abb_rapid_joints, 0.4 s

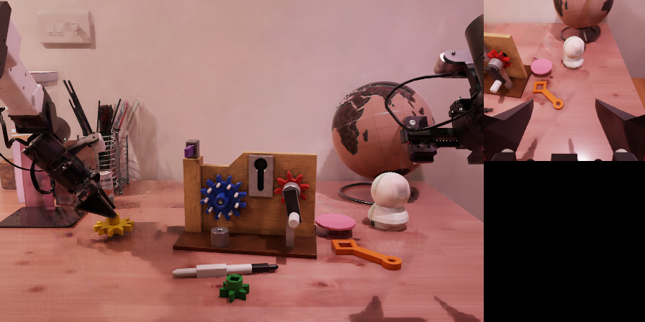R joints 10 33 35 -35 8 5, 245 -283 213, 82 2 -57, 2 -100 -1, 74. L joints 7 127 94 -43 39 73, 471 255 55, 23 -60 -77, 94 35 1, 45. Camera -338 -16 350, 97 1 -23, 2 -100 0
T_ROB_R: MoveAbsJ [10.1,33.0,35.0,-35.1,8.1,5.2], vmax, fine, tool0;
T_ROB_R: g_MoveTo 74.4;
T_ROB_L: MoveAbsJ [7.0,127.0,93.5,-43.0,38.8,72.9], vmax, fine, tool0;
T_ROB_L: g_MoveTo 44.5;

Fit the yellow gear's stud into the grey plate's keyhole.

T_ROB_R: g_MoveTo 75.6;
T_ROB_L: MoveAbsJ [6.6,128.2,92.0,-39.9,38.7,72.1], vmax, fine, tool0;
T_ROB_L: g_MoveTo 45.1;
